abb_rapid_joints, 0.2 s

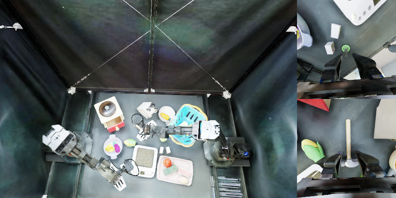R joints -10 29 3 -16 42 43, 117 32 19, 22 25 -94, 75 -66 0, 40. L joints -31 6 26 1 57 -72, -181 187 56, 1 2 -100, -77 -64 -2, 34. Camera -213 14 1235, 43 -1 -90, 2 -100 2
T_ROB_R: MoveAbsJ [-10.1,28.6,2.7,-15.5,41.7,42.8], vmax, fine, tool0;
T_ROB_R: g_MoveTo 40.1;
T_ROB_L: MoveAbsJ [-31.3,6.4,26.4,0.6,56.7,-72.5], vmax, fine, tool0;
T_ROB_L: g_MoveTo 34.3;

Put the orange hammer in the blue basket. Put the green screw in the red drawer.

T_ROB_R: g_MoveTo 0.0;
T_ROB_L: MoveAbsJ [-31.0,6.3,27.1,0.6,56.3,-72.2], vmax, fine, tool0;
T_ROB_L: g_MoveTo 0.0;
